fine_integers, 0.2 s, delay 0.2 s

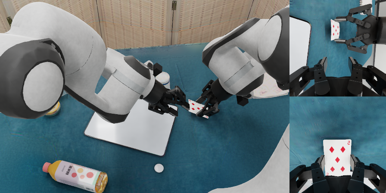R 520 -284 33, 8 46 -88, -99 17 0, 51. L 468 -193 99, -11 -74 -67, -10 -66 75, 45. Camera -102 -31 875, 63 -5 -77, -8 -100 0
52042,-28409,3303,-17648,20847,4364,5063,46823,-19337,9877,22956,-1715,-792,4505

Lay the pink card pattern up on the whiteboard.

45842,-27163,5240,-16403,19042,6260,1055,46828,-19335,9859,22957,-1723,-788,4530
